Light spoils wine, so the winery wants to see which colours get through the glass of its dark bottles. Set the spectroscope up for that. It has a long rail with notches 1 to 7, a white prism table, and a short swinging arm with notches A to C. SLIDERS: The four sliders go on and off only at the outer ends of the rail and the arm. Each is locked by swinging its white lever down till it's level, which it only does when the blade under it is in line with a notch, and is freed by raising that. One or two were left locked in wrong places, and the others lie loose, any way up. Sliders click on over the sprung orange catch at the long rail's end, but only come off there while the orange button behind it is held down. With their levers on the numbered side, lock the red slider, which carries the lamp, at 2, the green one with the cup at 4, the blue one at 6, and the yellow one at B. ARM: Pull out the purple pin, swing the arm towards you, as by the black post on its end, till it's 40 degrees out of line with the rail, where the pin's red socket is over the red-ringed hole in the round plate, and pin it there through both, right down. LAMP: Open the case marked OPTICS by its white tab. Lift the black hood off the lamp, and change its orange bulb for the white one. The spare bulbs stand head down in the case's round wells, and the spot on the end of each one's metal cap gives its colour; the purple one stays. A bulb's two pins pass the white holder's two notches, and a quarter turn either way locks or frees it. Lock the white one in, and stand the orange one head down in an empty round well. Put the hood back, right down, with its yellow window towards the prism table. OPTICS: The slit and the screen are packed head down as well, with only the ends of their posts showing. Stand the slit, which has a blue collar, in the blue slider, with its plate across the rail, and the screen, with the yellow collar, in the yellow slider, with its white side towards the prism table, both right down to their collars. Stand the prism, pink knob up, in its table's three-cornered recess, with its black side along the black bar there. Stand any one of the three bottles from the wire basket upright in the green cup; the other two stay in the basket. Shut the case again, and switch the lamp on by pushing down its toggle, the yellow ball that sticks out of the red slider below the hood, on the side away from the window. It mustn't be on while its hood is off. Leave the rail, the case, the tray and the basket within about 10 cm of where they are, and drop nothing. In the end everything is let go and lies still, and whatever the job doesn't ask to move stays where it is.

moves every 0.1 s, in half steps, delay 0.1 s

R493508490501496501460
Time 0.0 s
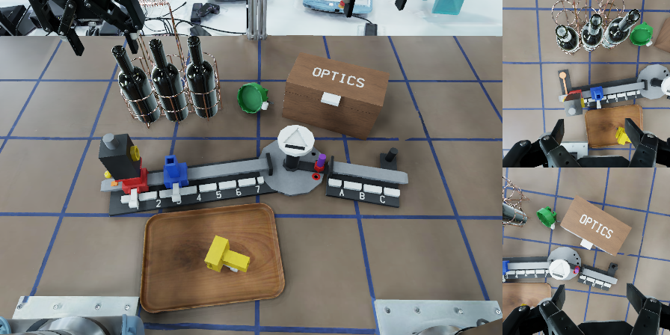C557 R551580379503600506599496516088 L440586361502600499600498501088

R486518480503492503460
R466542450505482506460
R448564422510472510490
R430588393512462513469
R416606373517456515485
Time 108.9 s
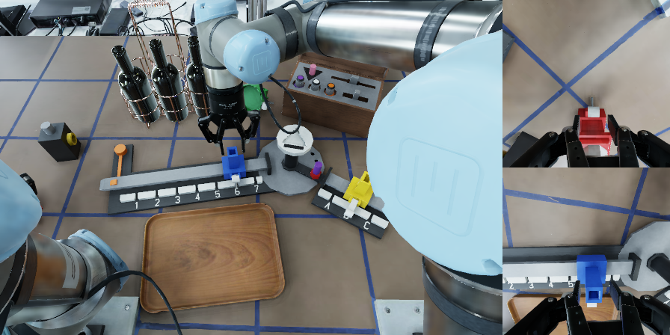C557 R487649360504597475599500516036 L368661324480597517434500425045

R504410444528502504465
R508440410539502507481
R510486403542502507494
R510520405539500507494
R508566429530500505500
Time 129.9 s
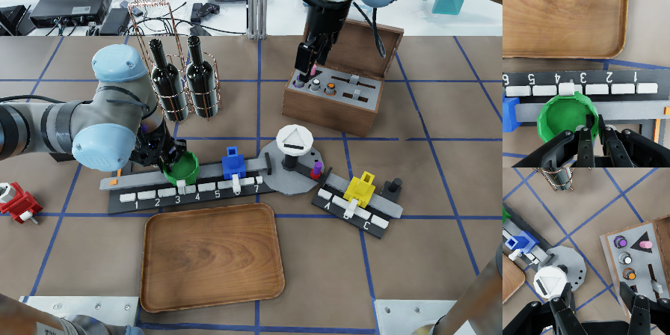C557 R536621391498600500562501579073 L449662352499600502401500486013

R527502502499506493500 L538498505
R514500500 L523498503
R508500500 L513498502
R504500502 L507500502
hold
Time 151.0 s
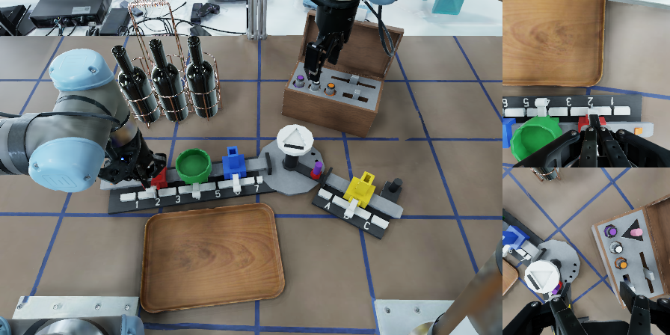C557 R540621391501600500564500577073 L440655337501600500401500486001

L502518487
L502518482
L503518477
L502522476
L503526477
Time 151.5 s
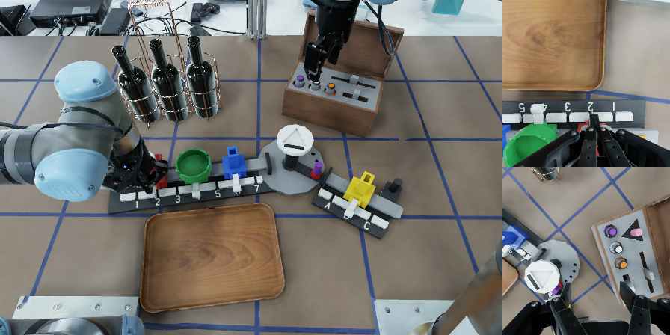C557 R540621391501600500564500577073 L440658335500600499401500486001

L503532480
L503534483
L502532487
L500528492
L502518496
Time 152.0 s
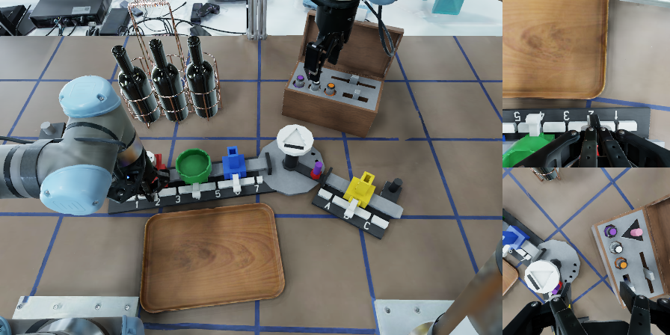C557 R540621391501600500564500577073 L440663332501600500401500486001

L500512497
L500506500
hold
hold
hold
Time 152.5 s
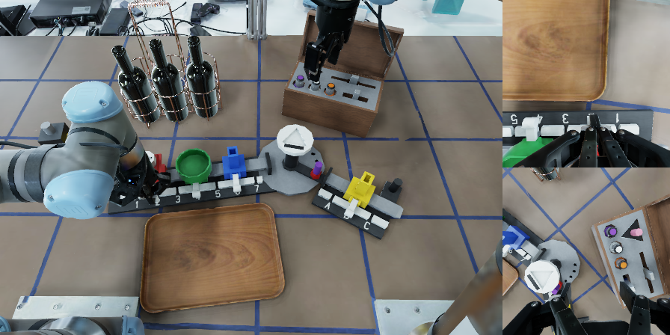C557 R540621391501600500564500577073 L441664332500600500401500486001

hold
R500504503506508503460 L500488500
R500508506511514503460 L500478500
R498518513527534508460 L500450500
R498526521541550511490 L500424503
R496536528556572516470 L500420503
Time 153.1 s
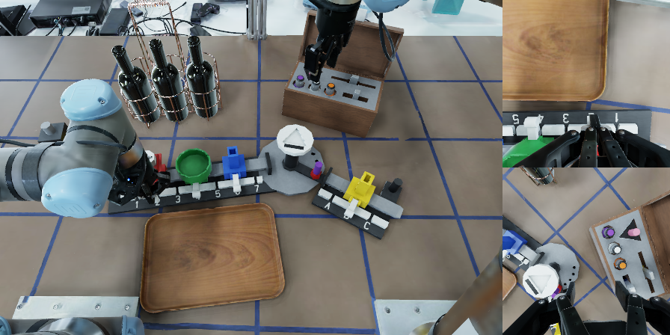C557 R539623392499600506570496571046 L441661332501600499401500486001

R496542534569586518486 L500426500
R497548538577598521500 L500446500
R497548538581604522500 L500464500
R499550537586606524500 L500478503
R499550537587608525500 L500488503
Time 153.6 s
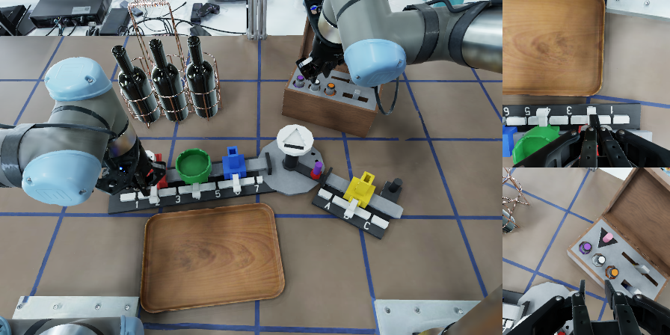C557 R539630398503590543595484527032 L441653332501600499401500486001

R500548533583602524500 L500492503
R501544530577596523500 L500494503
R501536521562576519500 L499496501
R501528516548560516500
R500520508531538509500
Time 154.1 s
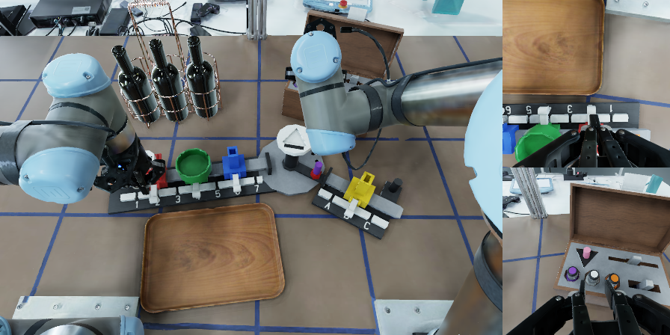C557 R539637403522569569596495474032 L441652332501600500401500486001

R500512506520522506500
R500506503511512503500
R499502501506506500500
hold
hold
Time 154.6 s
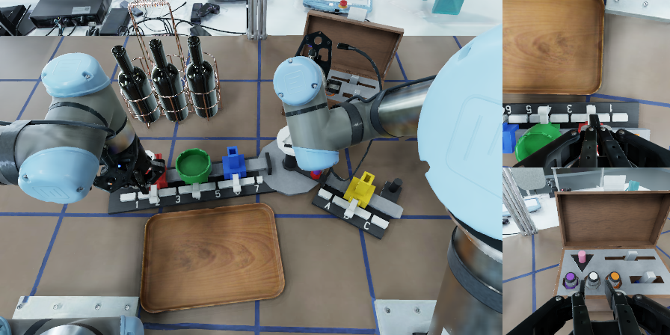C557 R539638404528564572594499465032 L440652332500600500401500485001

hold
hold
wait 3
R507512510
R511524520500498503500
R519540537
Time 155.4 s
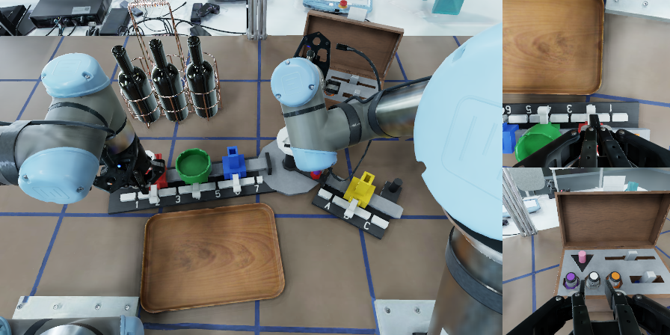C557 R539639404528564572593499464032 L440652332500600500401500486001

R525554553
R523552553
R520546547
R515532533
R509518521
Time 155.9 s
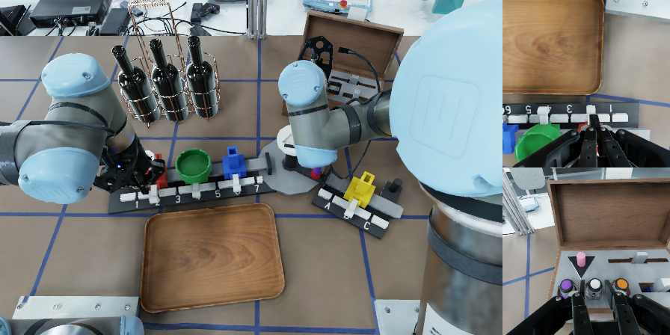C557 R542646411527564572594500465032 L440652332500600500401500486001

R505510511500500500468
R503504506500500500468
R501502501500500500468
hold
R501500499500500500478
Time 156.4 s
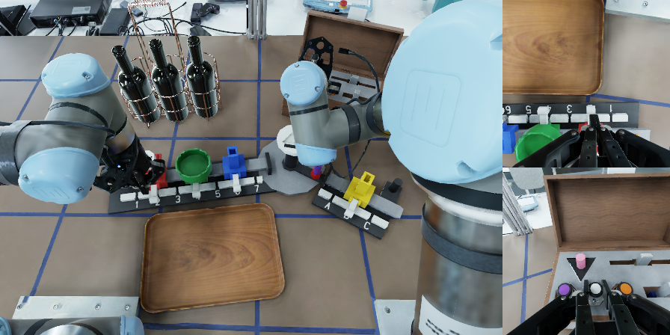C557 R543647413527564572594500465022 L440652332500600500401500486001

R501500499500500500478
R501490499500500500478 L500486503497496494540
R500480500 L500472506495492491540
R500460500 L498432518487478474540
R500438500 L496396528481466460540
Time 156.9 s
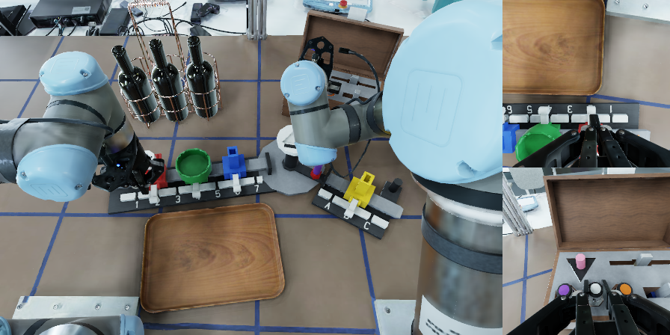C557 R543646413527564572594500465022 L440650332503600498401503483012

R500414500 L495356538473452443538
R500396500 L492326544468442431524
R493378496501502504490 L490314548465440428510
R486366494500502508490 L489310552467438427510
R460376480494506528490 L484342570467440430500
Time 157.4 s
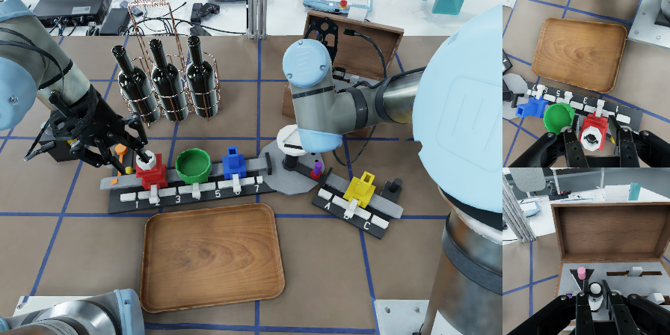C557 R543634413527564572594500465022 L440631337532594488412525459049

R432388468489508546490 L476376588468442431500
R391420449479516574490 L465418624467440430500
R356448432472520598490 L455448653465438428500
R328470420464526616490 L451472661467442430500
R310482410458528630490 L453484660468444434500
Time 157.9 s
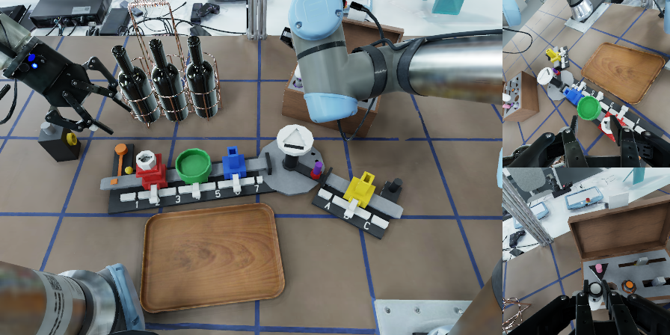C557 R528620407507576564586528458022 L436613354570570489446543428051

R299488404451530634490 L476502632475454447500
R295488402445532637490 L500516605480464458500
R292490399437530634490 L522524570487476474500
R292490399430528632490 L534528542492486486500
R294490398424526629490 L530522524496492493500
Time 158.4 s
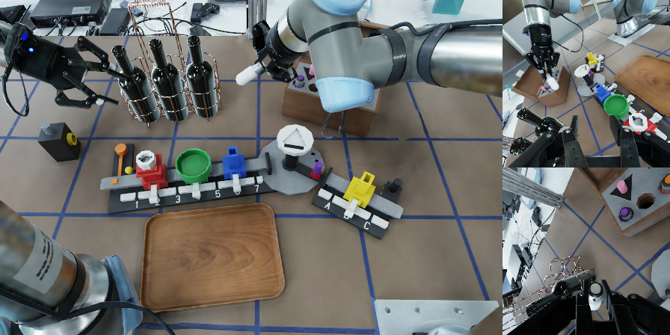C557 R498619393458579546544561434022 L434614371586551498472544414051

R295492399417524628490 L524516511
R302492401416520621490 L515510505
R309494405417516616490 L507506502
R335522416426512600490 L504504502
R361550425435508583490
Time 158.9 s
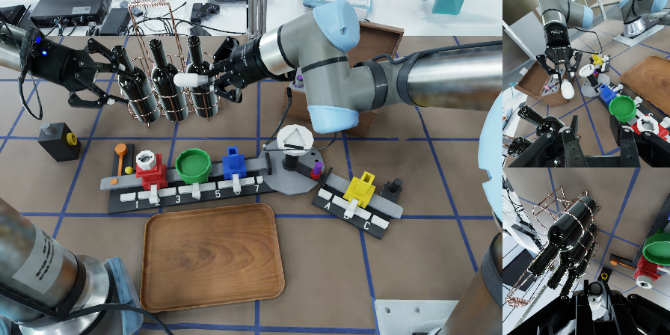C557 R467618380418552526498542409022 L437616372587550499474543414051

R401564442452504559490
R432570457465500541490
R460552472479500525490
R476534484488500514490
R488520490496500507490
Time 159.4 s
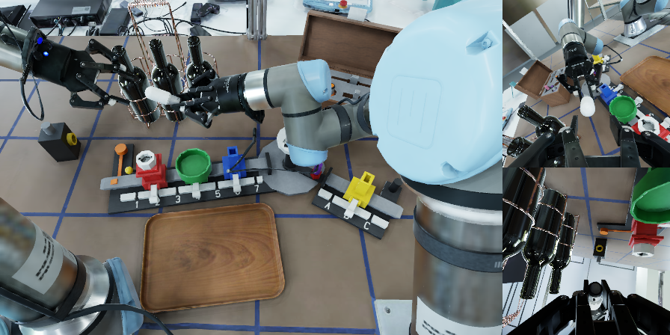C557 R455627373408534518488521403022 L438616372587550499474543413051

R493508496
R494504497
hold
hold
hold
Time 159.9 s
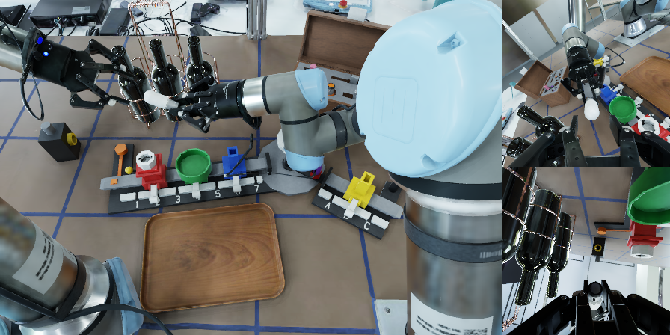C557 R454628372407532518488520403022 L438616372587550499474543413051

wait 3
L513506499501500504500
L524512499501500507500
L542524498503500509500
L560532496501498507500
L558532497
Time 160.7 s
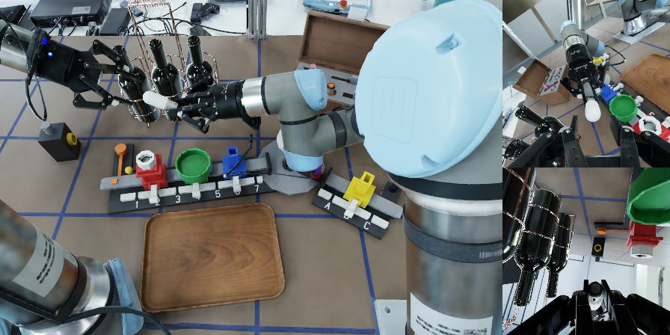C557 R454628372407532518488520403022 L440618372585552500473543414051

L554530499
L538520497
L526512498
L514506498500500500460
L507502499500500500460
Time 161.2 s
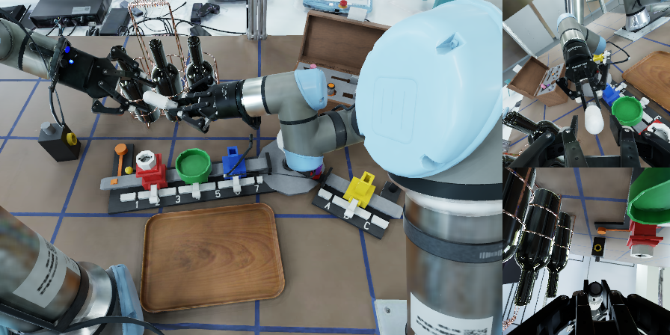C557 R454628372407532518488520403022 L446622372585553500473543414051

L504502499500500500460
hold
L503500497500500500461
L501500499500500500472
L501500499500500500472
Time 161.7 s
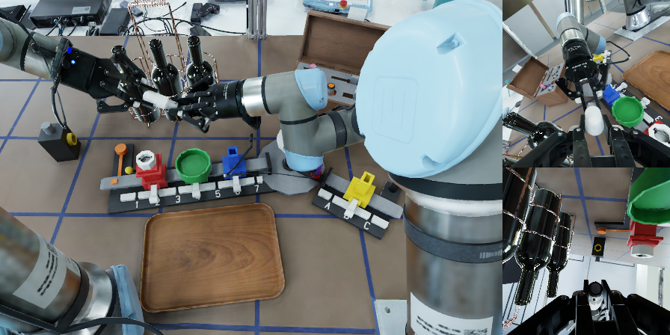C557 R454628372407532518488520403022 L447622372584554501473543414028

L501500499500500500472
hold
R501500499500500500514
R501500499500500500510
R511496497500500500510
R518492496500500500510
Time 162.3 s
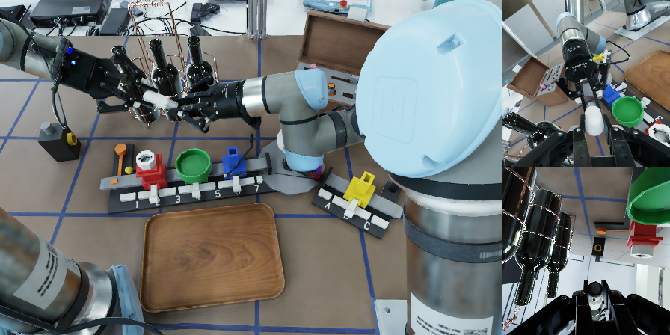C557 R454628372407532518488520403022 L447622372584554501473543414028

R548482490500500500510 L490494498
R577474485 L480486499
R585472483 L468484495498500507490
R584472484 L456480492500498514490
R561480486 L461496479498496532490
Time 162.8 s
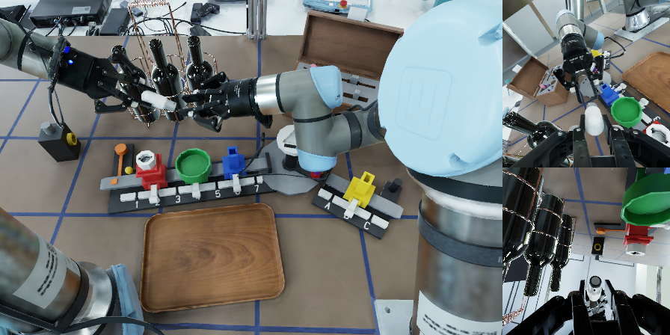C557 R463625371407532518488520403032 L445621371584554500473542414028

R538488491 L468510467496492551490
R521494494 L475528450494488575490
R511498497 L479542434492484593490
R504500499 L480550426493482606490
L478552422492480614490
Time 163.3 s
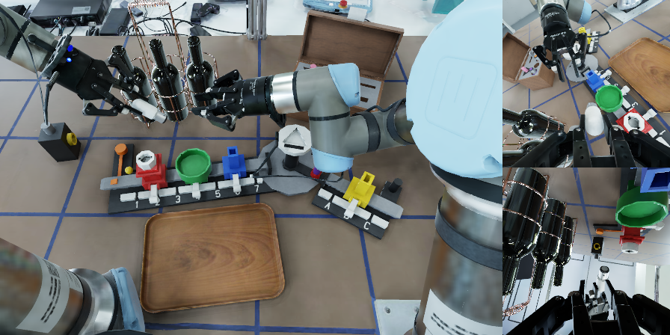C557 R468623370407532518488520403032 L441624364561579500464528411028

L475550424494480610490
L477546429496480606490
L479534443496484586490
L484524457498488568490
L488514473500492544490
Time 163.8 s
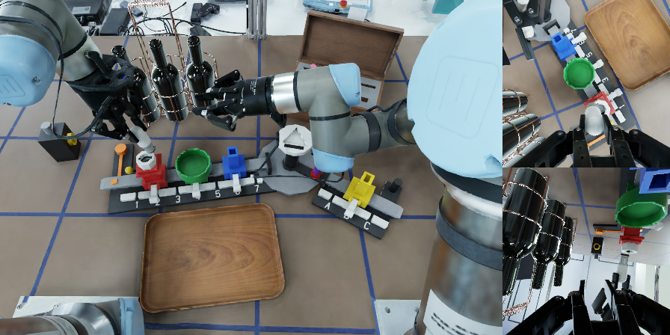C557 R468623369407532518488520403032 L438632352512599499463504407028

L493508484501496527490
L496504493501498516490
L497502497501498507490
hold
hold
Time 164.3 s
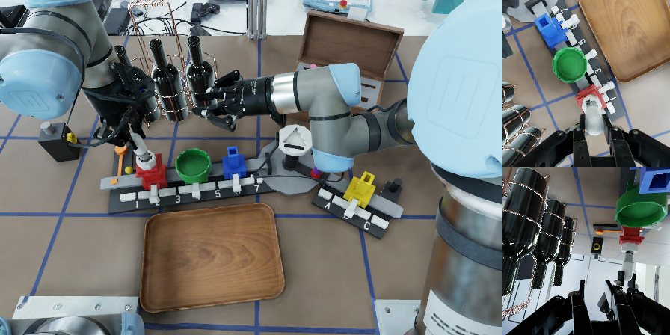C557 R468623369407532518488520403032 L438633350500600500465500406028

hold
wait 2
L499504501500500497490
L499508501497500494490
L499514501
L500518500
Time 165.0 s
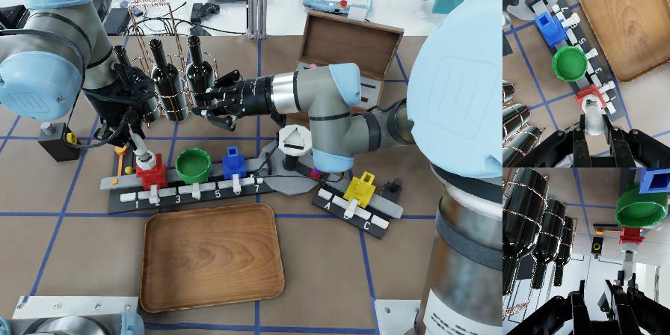C557 R468623369407532518488520403032 L437633351501600500466501406028

L500524500
L500524500
L500532500
L500538500
L500536500
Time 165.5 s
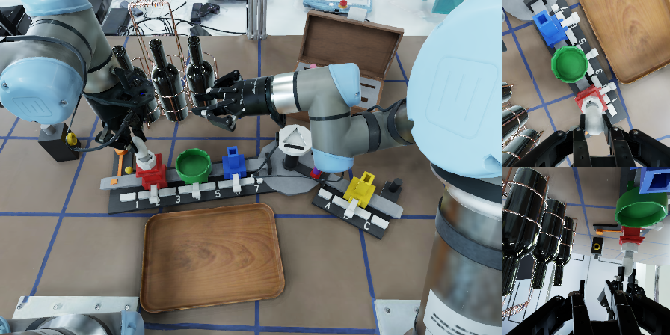C557 R468623369407532518488520403032 L437636351502600499466500406028

L500532500
L500524500
L500516497
L500512497
L500512494
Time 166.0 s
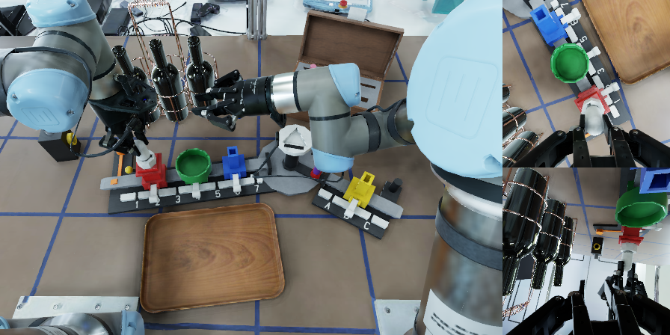C557 R468623369407532518488520403032 L438639351502600500466501406029

L500512494
L500512494
L499512496
L499512496
L499510496
L499510496
L499510496
L499510496
L499510496
L499506496
L499502496
L499502496
L499502496
L499502496
L499502496
L499502496
L499502496
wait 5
L499502499500490500490
L499502499500478500490
L499502499500448500490
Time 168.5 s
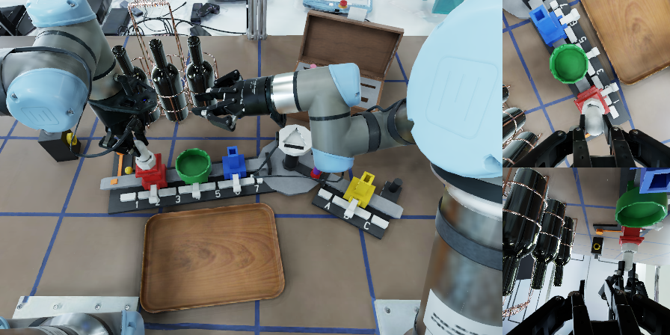C557 R468623369407532518488520403032 L438639351503600500467501406028

L499500499500422500490
L500500497500398500490
L500500497499382499490
L500500497499374499490
L501500499499368499490
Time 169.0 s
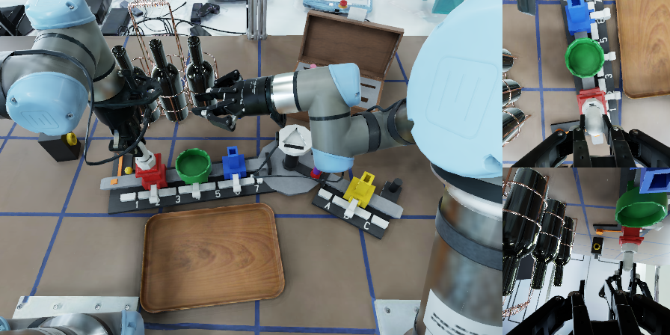C557 R468623369407532518488520403032 L437639351502600501513501401028

L501500499500366500490
L501502499500366500490
L500502500500368500490
L500500500500370500490
L500500500500390500490
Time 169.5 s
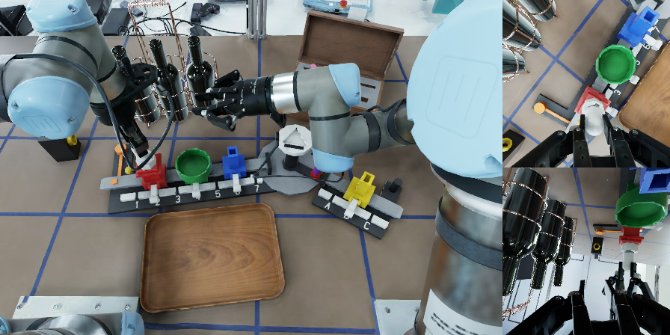C557 R468623369407532518488520403032 L437639350501600502574500432028

L500500500500410500490
L500500500500440500490
L500500500500464500490
L500500500500482500490
L500500500500492500490
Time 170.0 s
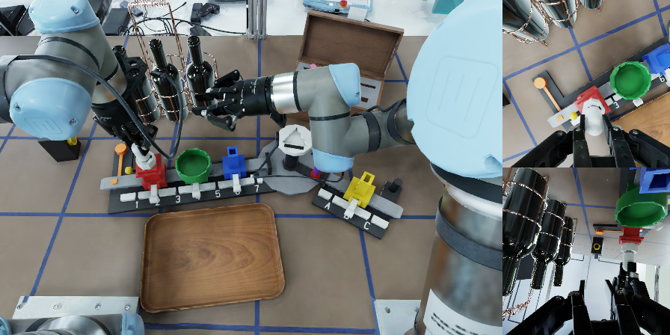C557 R468623369407532518488520403032 L437639350500600502593501463028

hold
hold
hold
L500500500500500500522
L500500500500500500522
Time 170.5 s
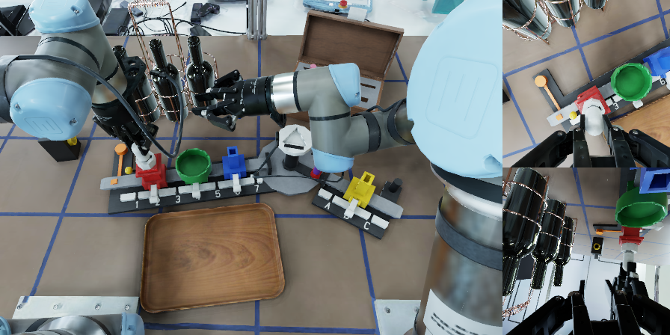C557 R468623369407532518488520403032 L437639350500600502594501466028

L500492500500500500522
L500484500500500500522
L497456500500502500513
L496430501
L469428510500514500494
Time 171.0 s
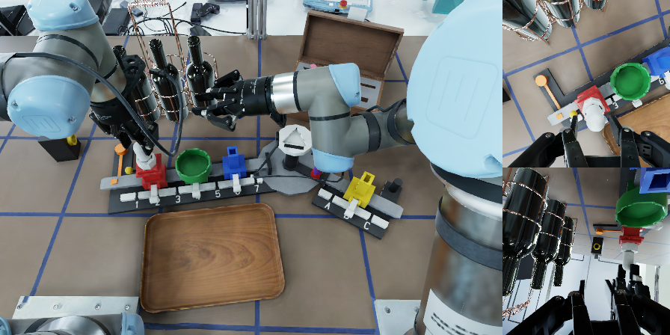C557 R468623369407532518488520403032 L437636350500600502594501466050

L441432522500526500494
L400452540500544500500
L365470553499560501500
L335482565499572501500
L317492571497582500500
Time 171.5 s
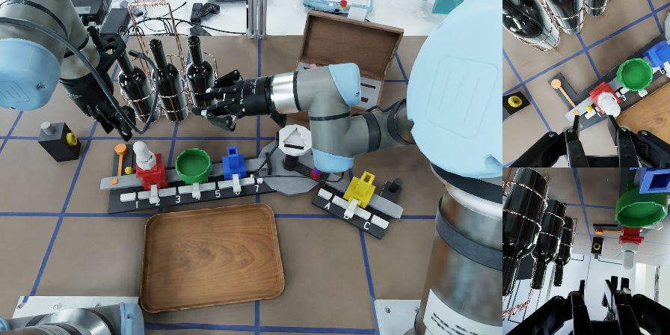C557 R468623369407532518488520403032 L425628355500600502585501448045

L304496575496586501500
L298500578496588501500
L298516578497590503500
L300532576499592501500
L315554570499588501500
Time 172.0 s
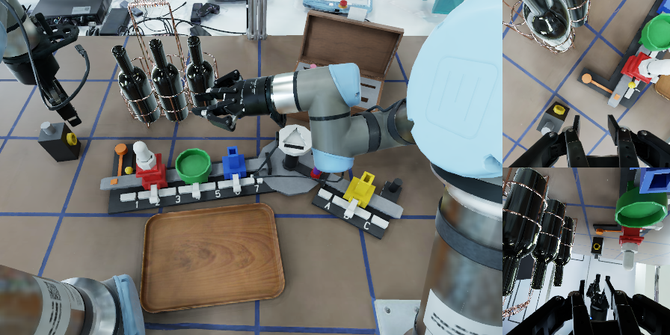C557 R468623369407532518488520403032 L396629367500600500554500416045

L330570564499584501500
L364568551499568501500
L394560539499552501500
L431540526499534501500
L457524516500520500500
